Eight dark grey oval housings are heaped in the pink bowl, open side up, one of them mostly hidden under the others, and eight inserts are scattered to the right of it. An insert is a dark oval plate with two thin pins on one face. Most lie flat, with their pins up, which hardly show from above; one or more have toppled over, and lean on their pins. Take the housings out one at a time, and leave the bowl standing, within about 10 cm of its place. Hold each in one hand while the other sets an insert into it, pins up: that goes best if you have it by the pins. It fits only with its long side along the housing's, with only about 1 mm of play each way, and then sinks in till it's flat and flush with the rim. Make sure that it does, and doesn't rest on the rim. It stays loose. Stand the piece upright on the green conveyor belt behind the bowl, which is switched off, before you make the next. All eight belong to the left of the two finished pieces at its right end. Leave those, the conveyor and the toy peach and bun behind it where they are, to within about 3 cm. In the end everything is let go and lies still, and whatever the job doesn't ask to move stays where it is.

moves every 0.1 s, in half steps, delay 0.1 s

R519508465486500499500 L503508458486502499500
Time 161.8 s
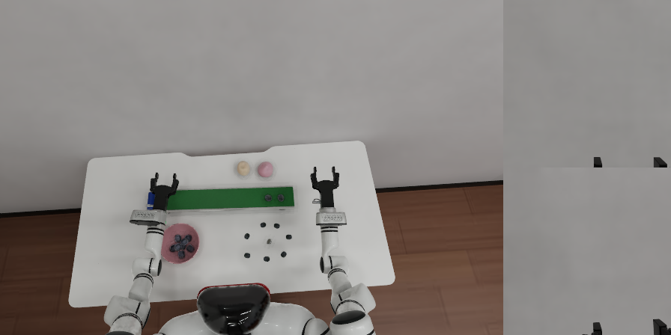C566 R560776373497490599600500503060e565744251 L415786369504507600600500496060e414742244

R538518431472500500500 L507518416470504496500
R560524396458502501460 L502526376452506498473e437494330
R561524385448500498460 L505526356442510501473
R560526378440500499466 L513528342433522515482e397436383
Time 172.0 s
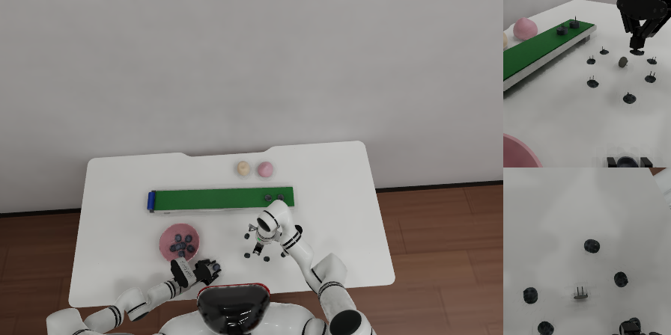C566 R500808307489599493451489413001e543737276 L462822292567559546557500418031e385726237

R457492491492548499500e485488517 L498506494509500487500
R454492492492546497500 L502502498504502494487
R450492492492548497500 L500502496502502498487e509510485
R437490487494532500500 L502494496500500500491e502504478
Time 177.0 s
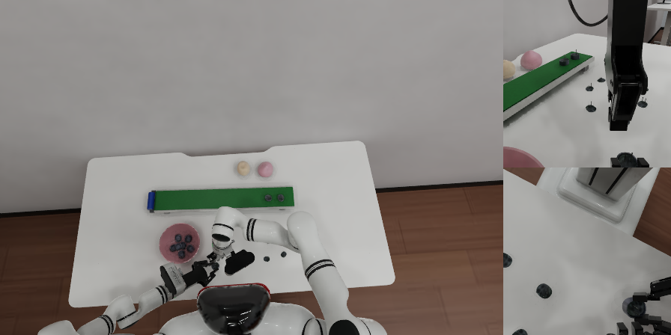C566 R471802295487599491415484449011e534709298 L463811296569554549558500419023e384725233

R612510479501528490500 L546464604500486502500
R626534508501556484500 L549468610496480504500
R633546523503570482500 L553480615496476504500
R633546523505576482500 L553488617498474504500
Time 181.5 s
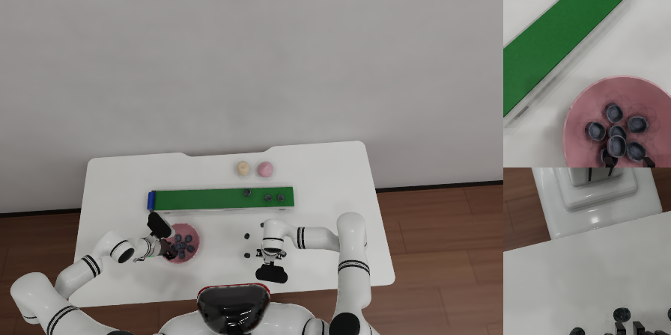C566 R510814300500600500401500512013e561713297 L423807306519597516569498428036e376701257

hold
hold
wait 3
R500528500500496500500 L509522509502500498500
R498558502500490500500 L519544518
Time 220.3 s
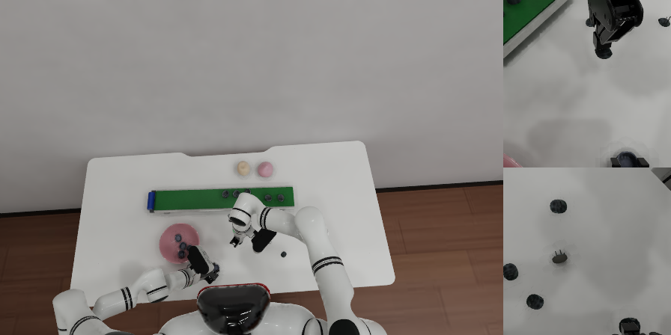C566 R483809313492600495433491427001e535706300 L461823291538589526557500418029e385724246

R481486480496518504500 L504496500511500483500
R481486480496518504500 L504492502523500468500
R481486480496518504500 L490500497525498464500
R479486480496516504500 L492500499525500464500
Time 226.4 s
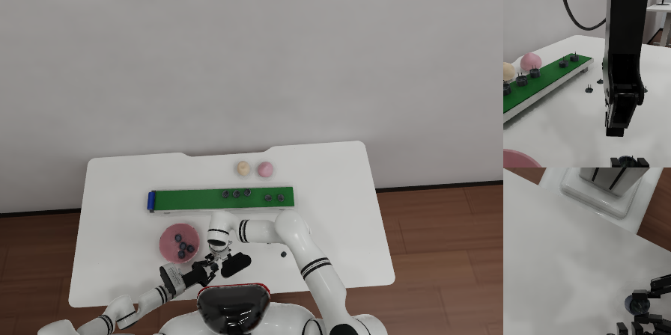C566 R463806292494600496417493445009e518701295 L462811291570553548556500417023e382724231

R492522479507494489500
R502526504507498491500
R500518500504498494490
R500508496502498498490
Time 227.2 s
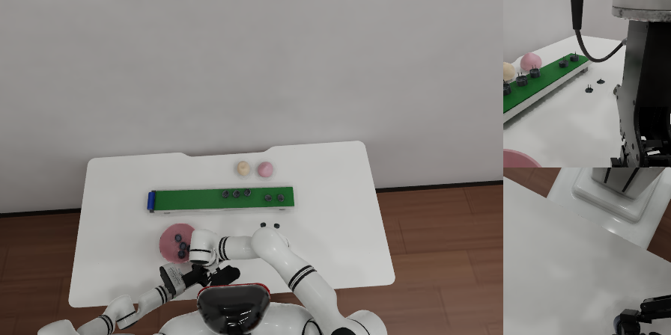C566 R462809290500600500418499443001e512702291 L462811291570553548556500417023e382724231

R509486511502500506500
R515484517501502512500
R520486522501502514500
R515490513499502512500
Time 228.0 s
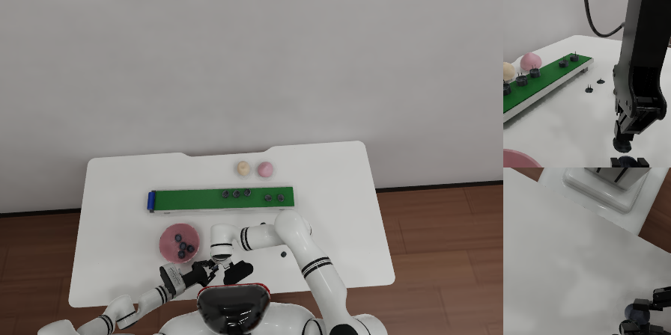C566 R466806295486599500417488445001e525700299 L462811291570553548556500417023e382724231

R513502511499502510500
R509500507500500506500e534518505
R506500504e518518499
hold
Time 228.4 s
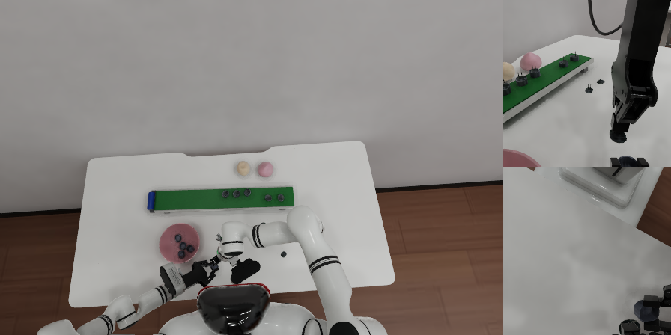C566 R468806297481598501417485446001e531701301 L462811291570553548556500417023e382724231

R496500494
R498500496
R498500496
hold
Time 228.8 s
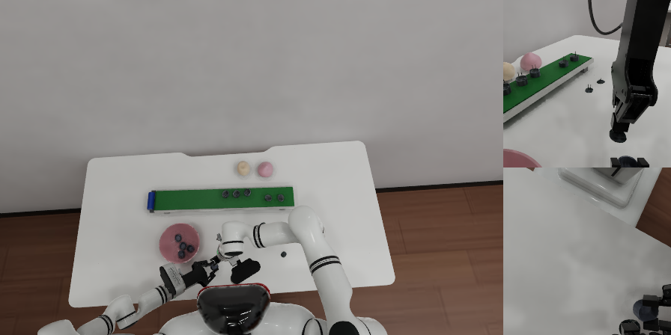C566 R468806297481598501418485445001e531702300 L462811291570553548556500417023e382724231

hold
R485504483
R473508466
R468508467
R476508480
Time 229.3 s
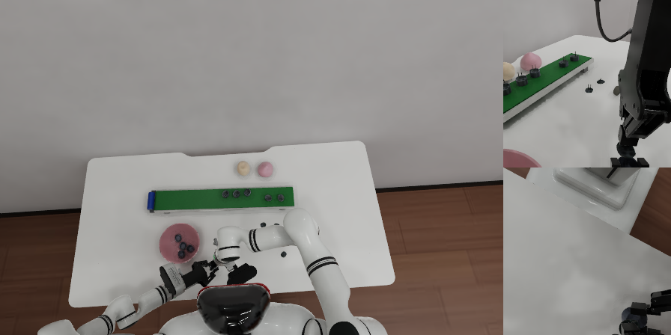C566 R464807291481598500418484445001e528703299 L462811291570553548556500417023e382724231

R486510495
R494510500
R500508502
R502508502
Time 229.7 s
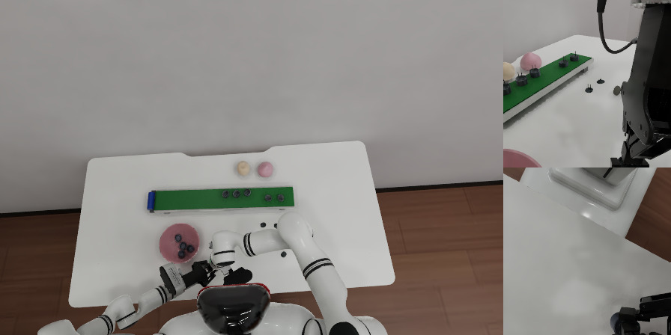C566 R462809291481598500418484445001e525705298 L462811291570553548556500417023e382724231

R504506502
R504504504
R504502506
R506502506e506510498
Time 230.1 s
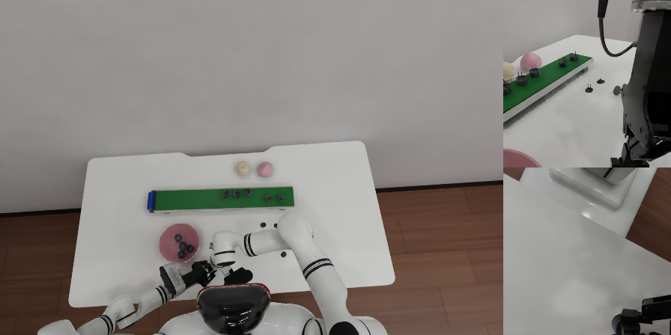C566 R463810291481598500418484445001e526705298 L462812291570553548556500417023e382724231

R506502504e506510498
R504502502
R502500500498500498514
R500500500498500498509
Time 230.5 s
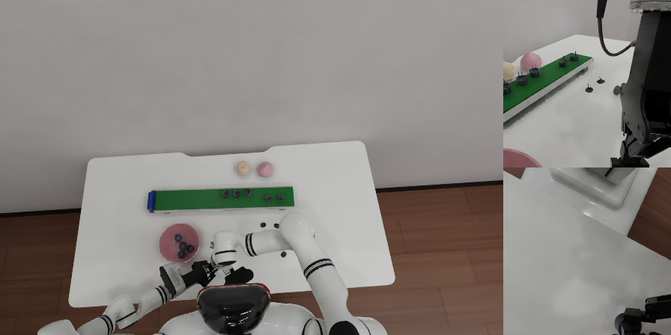C566 R463810291482598500418485445006e526706298 L462812291570553548556500417023e382724231

R500498502500502500506
R498494500
R498484500
R500474502
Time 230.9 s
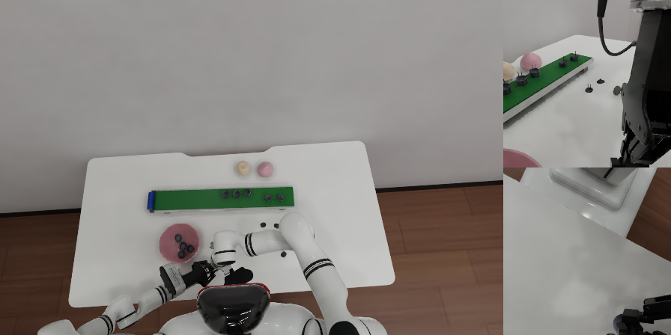C566 R463809291481598500417484446009e527705298 L462811291570553548556500417023e382724231

R505470510
R510472521
R510484525
R507492519
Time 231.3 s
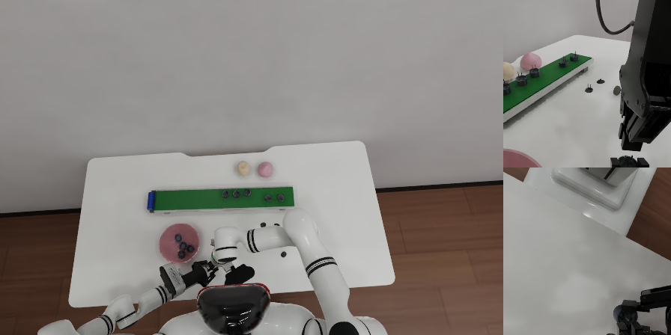C566 R464804294481598500418484445009e529703300 L462811291570553548556500417023e382724231

R507496515
R507496517
R507496519
R507496517
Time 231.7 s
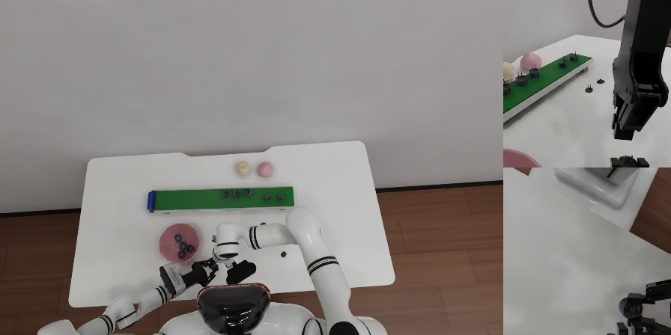C566 R465803296481598500418484445009e530702300 L462811291570553548556500417023e382724231

R505498510
R502498504
hold
hold
hold
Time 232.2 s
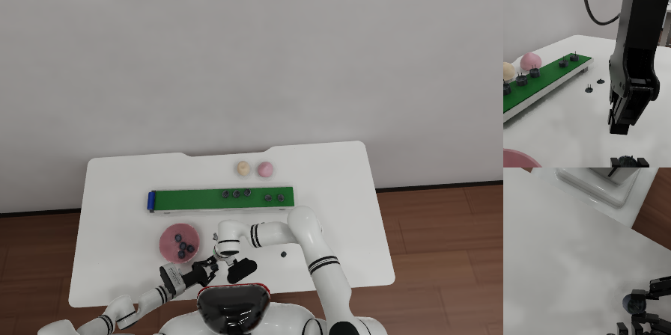C566 R466803296481598500418484446009e530702300 L462811291570553548556500417023e382724231

hold
hold
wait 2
R529492486 L499488536498494502500
R558484473 L496474574496488504500
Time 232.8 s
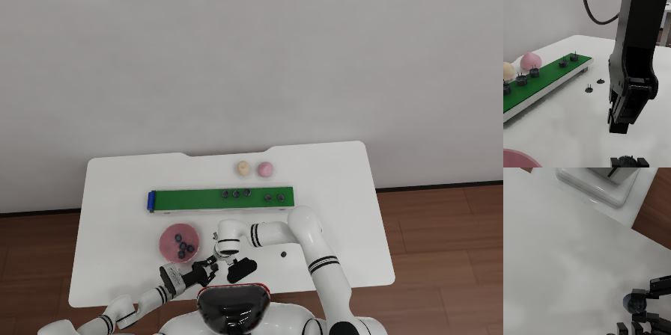C566 R467802296481598500417484446009e533701301 L462812293569554548557499418023e383724231

R579502510500500496505 L495464608498474504500
R582520557500504494505 L493470614498464506500
R579528587499514490500 L497482612498456502500
R576530584499518488500e536522497 L499488612498454500500
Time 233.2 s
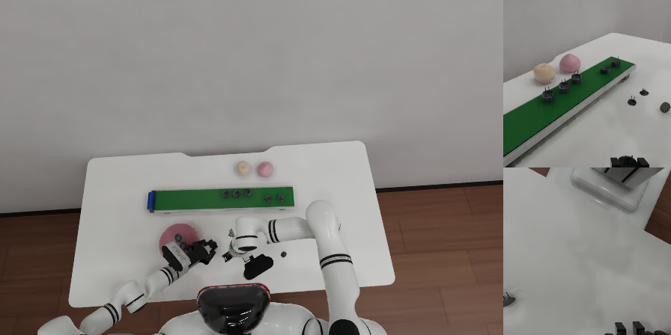C566 R484805306486599501415488449013e543701303 L459806319551557564577501437023e391730231

R573530586499522486500e525526494 L497498610500452498500
R574532584499522486500 L499496612502454496500
R570532582499520488500 L497504612502456494500
R570532578499518488500 L499502616506460494500
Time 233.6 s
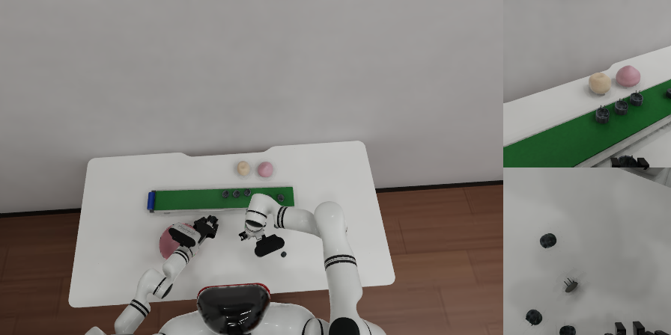C566 R499811324496600502408497461013e546704302 L457806342529555578593501464023e410742233

R559526567501514492500 L503506615504474496500
R548522552500510496500 L507508611502488496500
R524514524 L502520576
R506506506 L503534536
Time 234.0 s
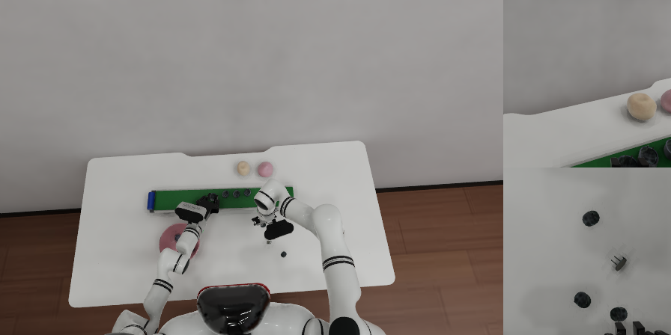C566 R508814334499600503406501466013e545706301 L457807360523552582596500473023e422745242

R493502493 L503534508
R496502496 L502520504
R498502498 L504506502500500500514
R498502498 L502502500500500500514
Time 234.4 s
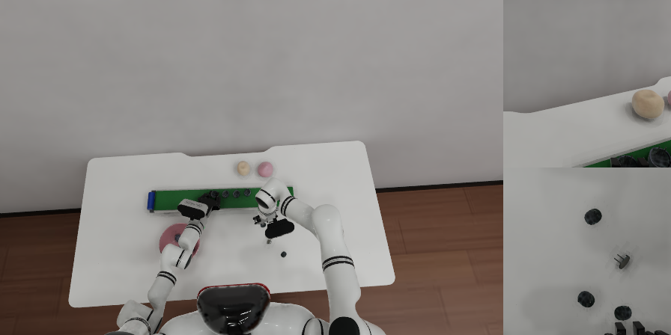C566 R508814333499600503406500466013e545707301 L457813361523553581596500473026e424745247

R498502498 L502498500500500500510
hold
hold
hold
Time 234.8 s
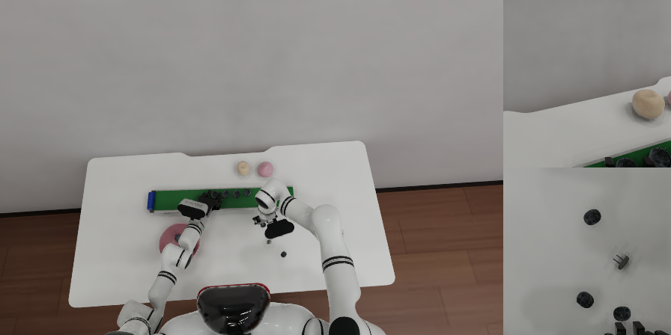C566 R507814333499600502406500466013e545707301 L458812361523553581596500473035e424745246

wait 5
L497478488
L494454477
L478448450490498501500
L462456427478496502500
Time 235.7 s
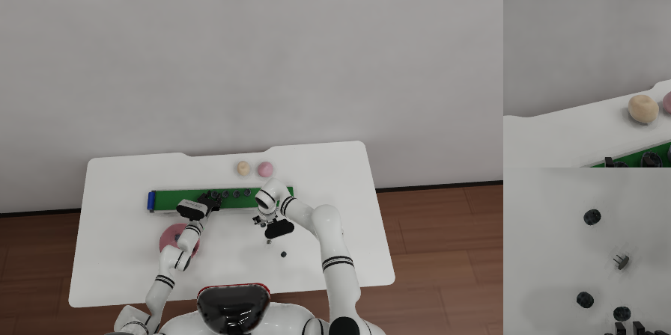C566 R507814333499600502406500466013e545707301 L457805356523555580596499473035e419745242

L449476406462494503496e420482476
L446488397452492504500e417472505
L442494393445492508500
L446490395441488507500
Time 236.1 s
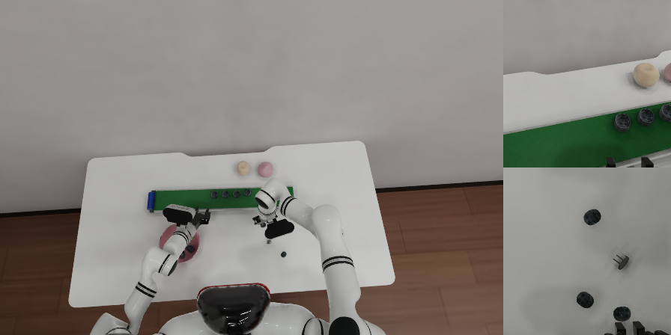C566 R507814333499600502406500466013e545707301 L446803335517579559598493481032e408741241

L444492397441486509500
L446492397443488512500
L446506397447488512500
L446518401451488512500
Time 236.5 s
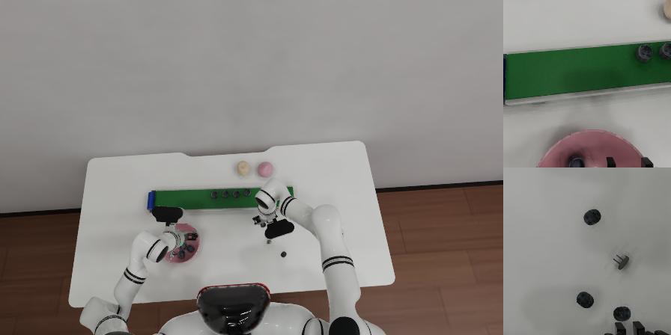C566 R507814333499600502406500466013e545707301 L436802314507597523600495493032e403737250

L454530418465490509500
L467534439479494506500
L481524464490496503500
L491510485
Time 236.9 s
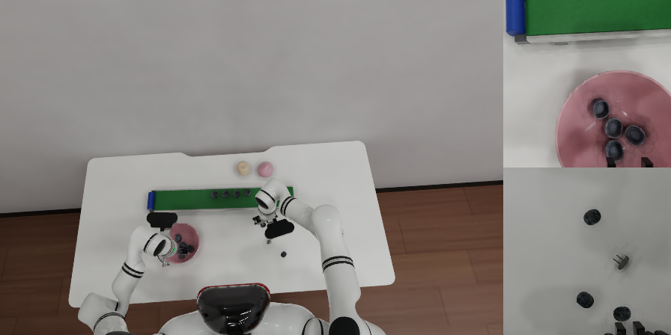C566 R507814333499600502406500466013e545707301 L429808301502600506600498499032e402736252

hold
Le492494503
R498528500500496500500 L497524508488510497500
R498558500500492500500 L497544516478520494500
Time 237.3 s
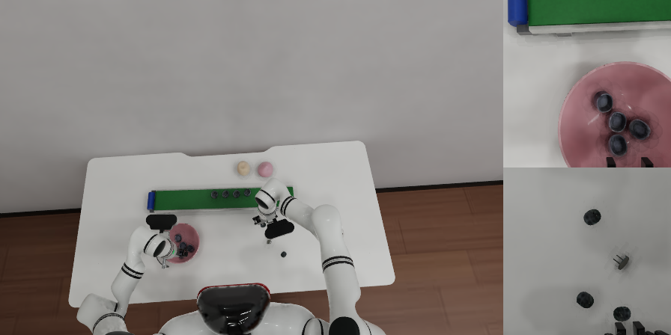C566 R507816333499600503407500464013e543708300 L429810301503600502600497495032e402735253

R498552496 L497548516484510497500
R500532496 L499544510494502500500
R498512500 L502534502
R498504498 L502522500
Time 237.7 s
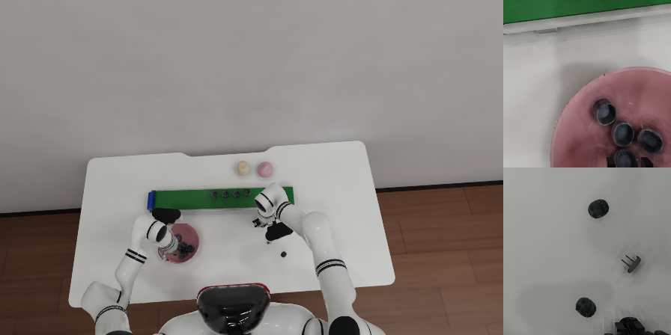C566 R507823333499600503407500462013e539713298 L428819303504600495599495490032e404734258

R498500500500502500486 L502510500500500500485
R498500500500502500486 L502504500500500500485
R498500500500500500494 L500502500500500500490
L500502500500500500494
